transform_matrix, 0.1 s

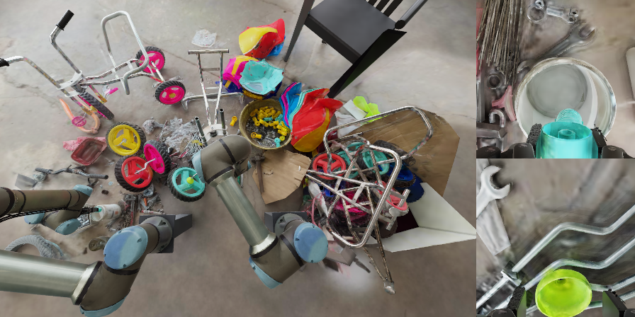R 415 147 54, 25 31 -92, -96 16 -21, 64. L 94 840 178, 0 -1 -100, -11 99 -1, 42. Camera 147 -62 1290, 23 -1 -97, -2 -100 1
right matrix: -0.081 -0.965 0.251 0.415 -0.936 0.160 0.315 0.147 -0.344 -0.210 -0.915 0.054; gripper: 0.064
left matrix: -0.993 -0.115 0.003 0.094 -0.115 0.993 -0.006 0.840 -0.002 -0.007 -1.000 0.178; gripper: 0.042

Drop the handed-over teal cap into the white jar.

right matrix: -0.081 -0.965 0.250 0.416 -0.936 0.160 0.314 0.148 -0.343 -0.209 -0.916 0.051
left matrix: -0.993 -0.115 0.003 0.094 -0.115 0.993 -0.005 0.840 -0.002 -0.005 -1.000 0.173; gripper: 0.001
